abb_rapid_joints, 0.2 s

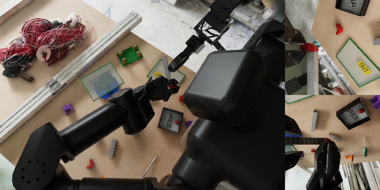R joints -7 -114 39 -137 35 -26 -15, 237 -156 230, 18 82 -54, 13 53 84, 34. L joints -104 36 -112 -141 -130 -25 19, 181 -104 216, -26 -66 -70, 75 -60 28, 12. Camera 137 185 964, 17 -22 -96, -79 -62 0
T_ROB_R: MoveAbsJ [-7.4,-114.5,38.8,-137.3,35.0,-26.4,-15.0], vmax, fine, tool0;
T_ROB_R: g_MoveTo 34.0;
T_ROB_L: MoveAbsJ [-103.5,35.6,-112.4,-140.7,-130.2,-24.5,18.8], vmax, fine, tool0;
T_ROB_L: g_MoveTo 12.2;

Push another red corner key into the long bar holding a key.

T_ROB_R: MoveAbsJ [-9.2,-120.4,43.6,-138.5,31.8,-25.7,-16.7], vmax, fine, tool0;
T_ROB_L: g_MoveTo 0.0;
